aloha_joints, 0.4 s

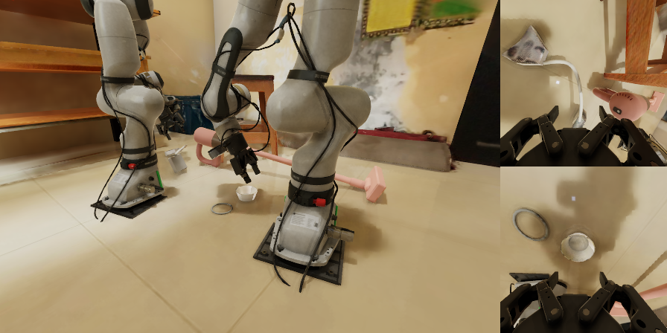R joints 37 -3 31 -157 -12 126 -14, 137 -93 85, 2 -49 -87, 100 2 1, 89. L joints 1 -2 33 -143 -28 122 36, 366 461 149, 2 -49 -87, 29 -83 48, 89. Camera -586 -405 415, 86 39 -34, 41 -91 0
[0.026, -0.030, 0.575, -2.502, -0.490, 2.124, 0.629, 1.00, 0.647, -0.056, 0.549, -2.733, -0.209, 2.195, -0.247, 1.00]

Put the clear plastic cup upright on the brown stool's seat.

[0.024, -0.030, 0.577, -2.502, -0.493, 2.123, 0.632, 1.00, 0.656, 0.027, 0.560, -2.687, -0.264, 2.195, -0.210, 1.00]
